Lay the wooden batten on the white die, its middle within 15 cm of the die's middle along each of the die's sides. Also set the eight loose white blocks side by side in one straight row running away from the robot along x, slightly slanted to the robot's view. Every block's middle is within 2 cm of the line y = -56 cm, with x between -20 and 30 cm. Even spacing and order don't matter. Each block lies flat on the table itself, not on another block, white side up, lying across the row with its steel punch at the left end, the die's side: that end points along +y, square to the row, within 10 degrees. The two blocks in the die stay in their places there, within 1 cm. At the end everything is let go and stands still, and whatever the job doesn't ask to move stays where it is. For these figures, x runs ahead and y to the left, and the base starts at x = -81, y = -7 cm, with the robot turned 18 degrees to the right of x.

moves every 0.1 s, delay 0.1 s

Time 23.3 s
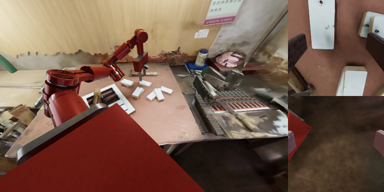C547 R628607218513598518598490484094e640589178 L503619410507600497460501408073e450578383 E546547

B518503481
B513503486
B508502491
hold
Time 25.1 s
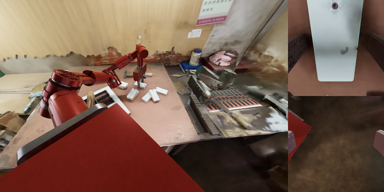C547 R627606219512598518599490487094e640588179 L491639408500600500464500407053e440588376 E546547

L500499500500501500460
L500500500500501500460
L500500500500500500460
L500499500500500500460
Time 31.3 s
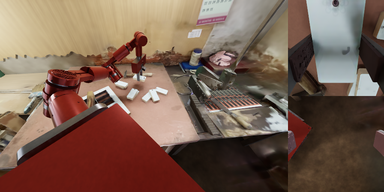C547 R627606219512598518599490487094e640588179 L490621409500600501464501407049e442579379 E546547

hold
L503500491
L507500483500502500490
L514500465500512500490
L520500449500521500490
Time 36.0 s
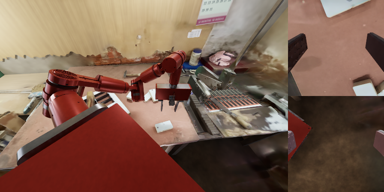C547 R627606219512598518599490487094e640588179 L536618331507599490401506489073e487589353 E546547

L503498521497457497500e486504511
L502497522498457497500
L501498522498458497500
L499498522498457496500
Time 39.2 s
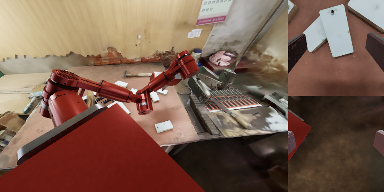C547 R627606218512598518599490487094e640588179 L521614371477592533596515523073e497594334 E546547

Re500500500 Le504501489
Re500500500 Le504501489
L492498510502482502500
L490497518502478502500
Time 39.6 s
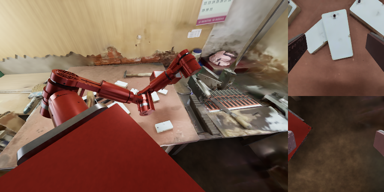C547 R627606219512598518599490487094e640588179 L521614372473591531593516534073e498593333 E546547

L494497518500490501500
L497498510500497500500
L498499503
hold
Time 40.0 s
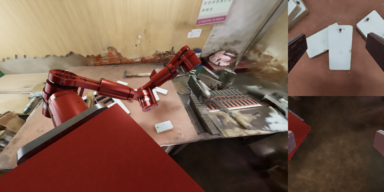C547 R627606219512598518599490487094e640588179 L519613377470591529589516543073e499589335 E546547

hold
hold
hold
hold
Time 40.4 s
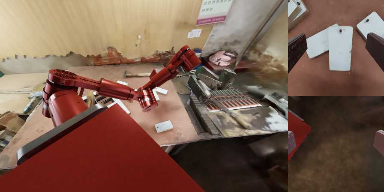C547 R627606219512598518599490487094e640588179 L518613377470591529589516543073e499589335 E546547

hold
hold
L501508497
L501517494498500500500
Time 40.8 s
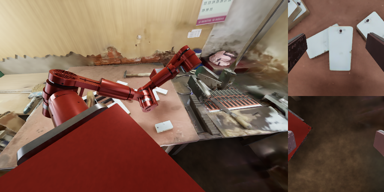C547 R627606219512598518599490487094e640588179 L518615377469591529589516543073e498591334 E546547

L501532491495500499500
L501545489494501498500
L499538494496501499500e484522503
L497524500e485514511
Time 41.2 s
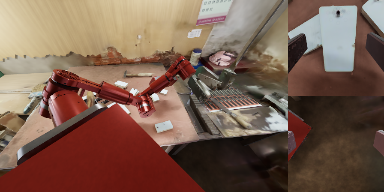C547 R627606219512598518599490487094e640588179 L519631373472593523590517540073e495599332 E546547

L496516502
L497513502
L499506501500500500460
L500501500500500500460
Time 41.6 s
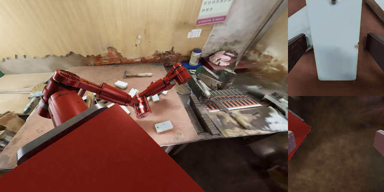C547 R627606219512598518599490487094e640588179 L519635374472593523590517540057e492602333 E546547

L500500500500499501460
L500499500500499500460
L500499500500500500460e498500504
L499500500500500500460
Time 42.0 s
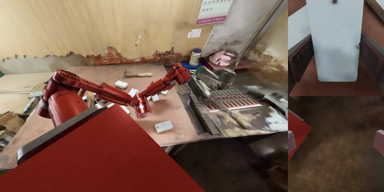C547 R627606219512598518599490487094e640588179 L519635374471593523590518541049e492602333 E546547

L500499500
hold
hold
hold
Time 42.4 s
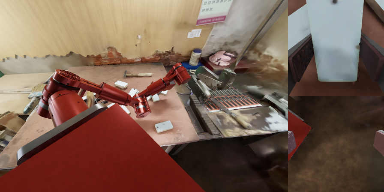C547 R627606219512598518599490487094e640588179 L519635374472593523590517541049e492602334 E546547

L501493499
L502487498
Re500500500 L501491499e502495502
Re500500500 L500497500e501498499
Re500500500 Le503500494
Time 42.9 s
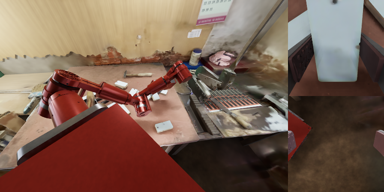C547 R627606219512598518599490487094e640588179 L518632374471593523589518542049e493600334 E546547

L503483499
Re500500500 L503484498e507490500
Re500500500 L501494500e503497497
Re500500500 Le503499493
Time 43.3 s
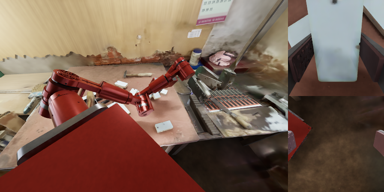C547 R627606219512598518599490487094e640588179 L519628374471593523589517542049e495597333 E546547

L503484498
Re500500500 L503484498e507490500
L502487499
L502486498
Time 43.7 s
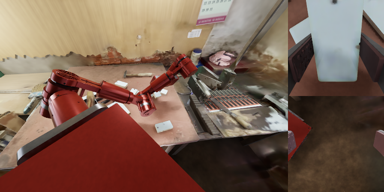C547 R627606219512598518599490487094e640588179 L520623373471593523589517541049e497595332 E546547

L502491499
L500497500
L500499500
hold
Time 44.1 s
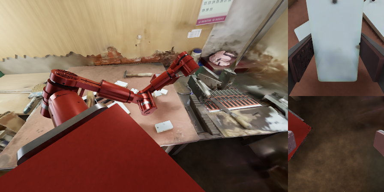C547 R627606219512598518599490487094e640588179 L520621373471593523589517542049e498594331 E546547

hold
L502499493500506500490
L504500485500512500490
L507501484499527499490
L511500486498540498490
L512501488498543498490e482515516
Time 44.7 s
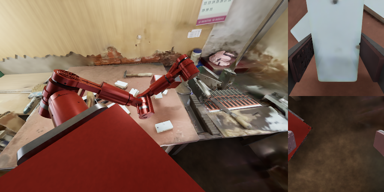C547 R627606219512598518599490487094e640588179 L524621366484594531599516503049e495599331 E546547

L510501492498543499490e480512523
L509501492498543500490
L509500492498542499490
L509500491497543500490
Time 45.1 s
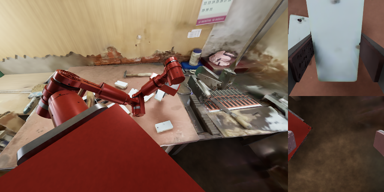C547 R627606219512598518599490487094e640588179 L529621362506595531579514441049e487603339 E546547

L508500491497543501490e480498529
L507500489498543501490e479495531
L506499489498543501490
L505500488498542502490
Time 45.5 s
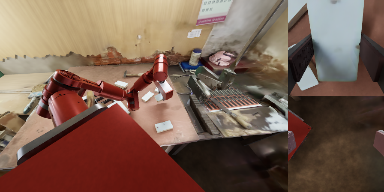C547 R627606219512598518599490487094e640588179 L532622357521596517525512404049e480603349 E546547

L505500487498543502490
L504500487498543502490
L502499487499542502490e489485521
L500499486499542503490e492483519
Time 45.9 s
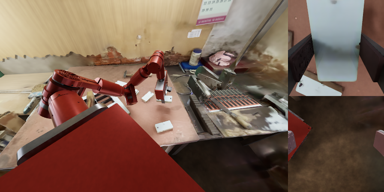C547 R627606219512598518599490487094e640588179 L534622351523597498452509413049e475598357 E546547

L500499486500542503490
L499499485500542502490
L497500485500543503490
L496499485501543503490
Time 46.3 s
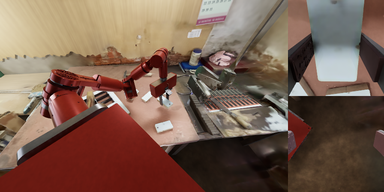C547 R627606219512598518599490487094e640588179 L533622344512598486408506462049e475591362 E546547

L496499484501542502490
L495500484501542502490
L494500484501543502490
L493500484502542501490
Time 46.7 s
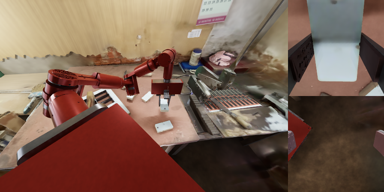C547 R627606219512598518599490487094e640588179 L531622339501599484402504519049e478586362 E546547

L493501484502542501490
L492503484502542501490
L491504484503543500490
L491510484503543499490
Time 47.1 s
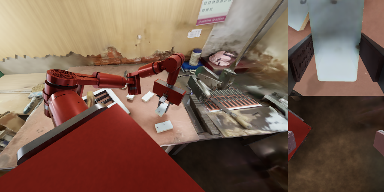C547 R627606219512598518599490487094e640588179 L527624332491599491434501576049e483585359 E546547

L491515484502542499490e507515485
L494526489501526500490e501526484
L498537495501510500490
L499528498500503500490
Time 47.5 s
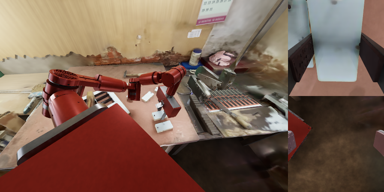C547 R627606219512598518599490487094e640588179 L525636326489599497472499596049e484592355 E546547

L499516500
L499507500500500500514e499513490
L500501500500500500510e502510490
L500500499500500501506
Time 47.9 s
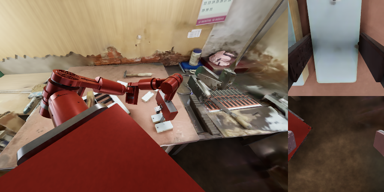C547 R627606219512598518599490487094e640588179 L525639327489599498472499596061e482596353 E546547

hold
hold
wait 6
L500491500
L500483500
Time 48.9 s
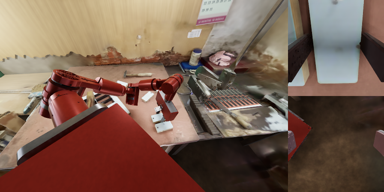C547 R627606219512598518599490487094e640588179 L525637327488599497472499596059e484594353 E546547

L498466505500498499500
L496451509500497499500
L485464529502487496514
L475482548503478494514
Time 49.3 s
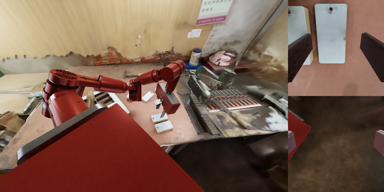C547 R627606218512598518599490487094e640588179 L521622335493600497460500591071e479589359 E546547

L470492557503475494500e449492543
L469497558504475494500e442490542
L469499556505477495500
L472499551504480496500
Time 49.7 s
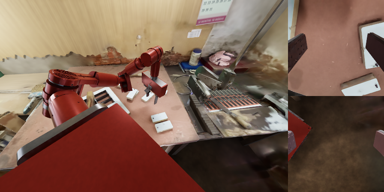C547 R627606219512598518599490487094e641588179 L507620359501600502430499572073e461587371 E546547

L480499536502488498500
L487499522501496499500e475491511
L494500510e486491508
L499500502
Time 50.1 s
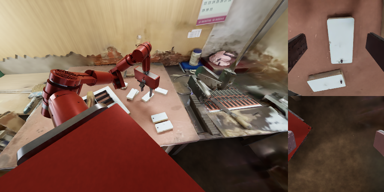C547 R627606219512598518599490487094e640588179 L502620367503600504425499566073e452586375 E546547

hold
hold
L503506504501499499500
L507512508
L510526512503498497500
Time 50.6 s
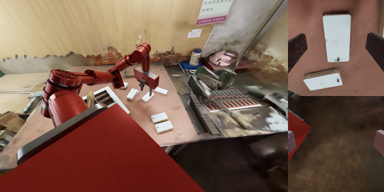C547 R627606219512598518599490487094e640588179 L504623368504600505425500566073e450588375 E546547

L513537514506496495500
L507531509503497498500
L502522503
L500516501
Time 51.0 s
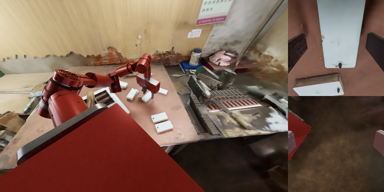C547 R627606219512598518599490487094e640588179 L508635372508599509423500563073e446594373 E546547

L500512500
L500506500500500500460
L500501500500500500460e497496502
L500499500500500500460e498495503
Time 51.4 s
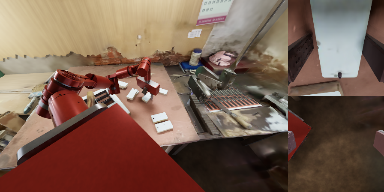C547 R627606219512598518599490487094e640588179 L508639372508599510423500564048e445595372 E546547

L500499500500500500460
L500500500500500500460
L500500500500500500460
hold
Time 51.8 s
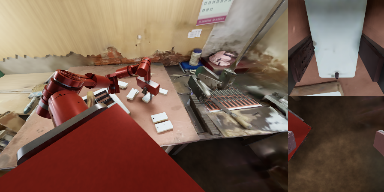C547 R627606219512598518599490487094e640588179 L508638372508599509423500564049e445593373 E546547

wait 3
L499491500
L499483500
L499469499
L499458498
L499466499
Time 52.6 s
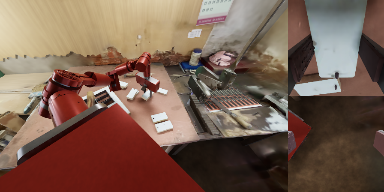C547 R627606219512598518599490487094e640588179 L507625372507599510423500563049e447589375 E546547

L500476499
L500489500
L501497500
hold
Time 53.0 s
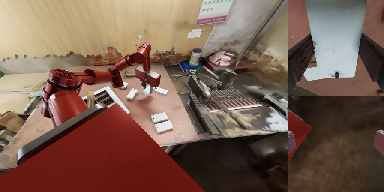C547 R627606219512598518599490487094e640588179 L507621372508599510423500564049e451585376 E546547

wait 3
L503500493500494500490
L507500485500487500490
L509500482500473500490
L510500481500461500490
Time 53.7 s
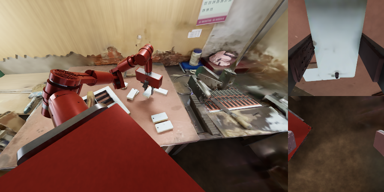C547 R627606219512598518599490487094e640588179 L510622366504599511406500535049e458587373 E546547

L509499482500458500490
L508499483500457500490e525498489
L508500483500457500490e521495492
L508499484500458500490
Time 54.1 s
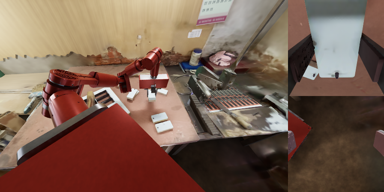C547 R627606219512598518599490487094e640588179 L513622360497599512403500476048e468589367 E546547

L508499484500457500490
L508500483500457500490
L507501483500458501490e513495493
L508502483500458500490e509491498
